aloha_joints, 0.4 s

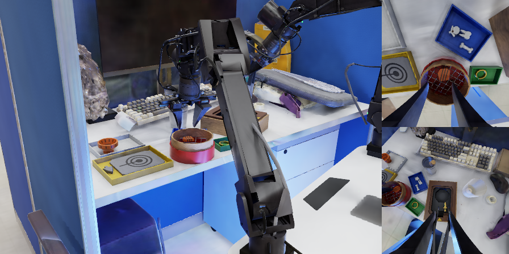R joints 14 85 76 -42 1 1, 392 -198 198, 58 15 -80, 25 -97 0, 29. L joints -30 132 123 -72 -5 -10, 418 63 86, 14 -3 -99, -36 -93 -2, 46. Camera -255 759 450, 64 -68 -36, -73 -69 0
[-0.527, 2.308, 2.146, -1.250, -0.083, -0.172, 0.52, 0.238, 1.486, 1.332, -0.729, 0.023, 0.011, 0.33]

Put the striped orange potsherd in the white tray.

[-0.535, 2.318, 2.157, -1.254, -0.076, -0.169, 0.53, 0.230, 1.482, 1.333, -0.751, 0.034, 0.025, 0.31]
